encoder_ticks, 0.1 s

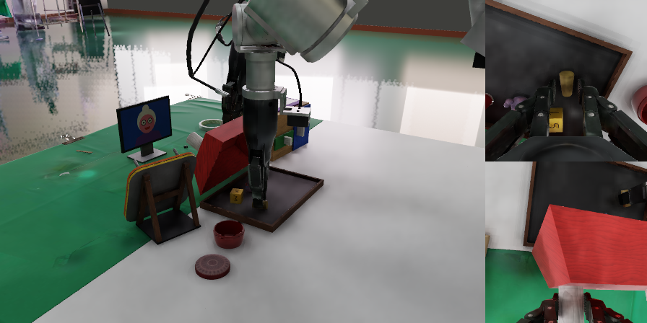R joints 76 -2 -112 25 33 -75 -89, 515 -52 132, 7 26 -96, -12 96 25, 31. L joints -58 -13 157 -65 -43 77 24, 345 82 33, 0 0 -100, -32 95 0, 30. Camera -96 820 501, 50 -76 -40, -84 -55 0
2907,2029,772,2334,2426,1192,1033,31,1391,1905,3834,1305,1562,2927,2318,30

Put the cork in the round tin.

2907,2029,772,2334,2426,1192,1033,0,1396,1915,3839,1334,1566,2907,2329,30
